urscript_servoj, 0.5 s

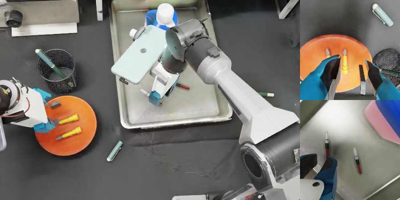R joints 22 96 -73 2 68 111, 303 -160 49, 7 2 -100, 69 -72 4, 22. L joints -14 82 -65 -1 67 14, 286 117 68, 15 -15 -98, 98 18 12, 19. Camera 4 3 866, 34 -15 -93, -18 -98 9
servoj([0.3842, 1.6793, -1.2804, 0.0383, 1.1850, 1.9321]) # right
rq_move(207) # right
servoj([-0.2358, 1.4309, -1.1395, -0.0251, 1.1735, 0.2467]) # left
rq_move(212) # left

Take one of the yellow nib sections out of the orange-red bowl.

rq_move(209) # right
servoj([-0.2462, 1.4334, -1.1450, -0.0235, 1.1886, 0.2319]) # left
rq_move(213) # left
